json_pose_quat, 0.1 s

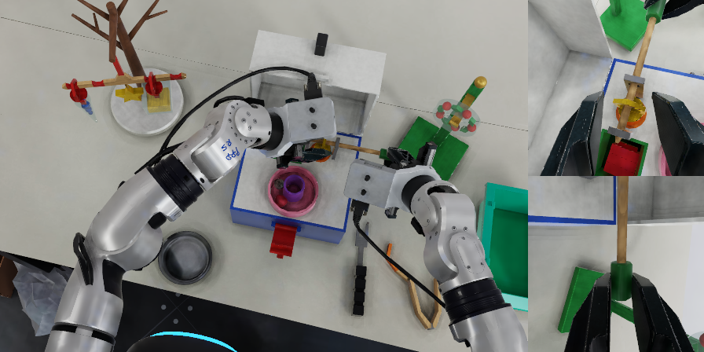R 394 -176 132, 66 30 -69, 73 -3 68, 13. L 399 -77 144, 29 -68 -67, -95 -26 -15, 35. Camera 74 -52 946, 30 6 -95, 18 -98 0
{"right": {"position": [0.394, -0.176, 0.132], "rotation": [0.156, 0.621, 0.678, 0.362], "gripper": 0.013}, "left": {"position": [0.399, -0.077, 0.144], "rotation": [0.188, 0.708, -0.579, 0.358], "gripper": 0.035}}

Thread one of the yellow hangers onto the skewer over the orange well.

{"right": {"gripper": 0.000}, "left": {"rotation": [0.188, 0.709, -0.578, 0.358], "gripper": 0.041}}
